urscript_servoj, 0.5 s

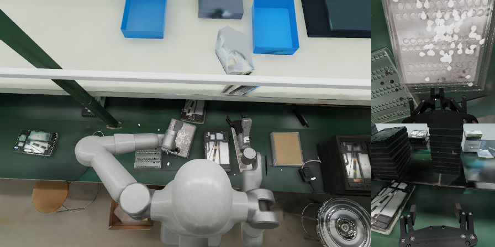R joints -22 8 2 -121 7 25 7, 459 -217 198, 95 15 -29, 16 -99 1, 71. L joints -77 45 110 -116 -146 27 66, 274 140 78, -1 0 -100, -26 -96 0, 8. Camera 61 46 1282, 30 2 -95, 4 -100 -1
servoj([-0.3891, 0.1443, 0.0430, -2.1157, 0.1171, 0.4447, 0.1287]) # right
rq_move(0) # right
servoj([-1.3386, 0.7772, 1.9183, -2.0286, -2.5500, 0.4663, 1.1520]) # left
rq_move(226) # left

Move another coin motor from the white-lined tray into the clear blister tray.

servoj([-1.3535, 1.0298, 1.9650, -2.0653, -2.3855, 0.6220, 1.0138]) # left
rq_move(252) # left
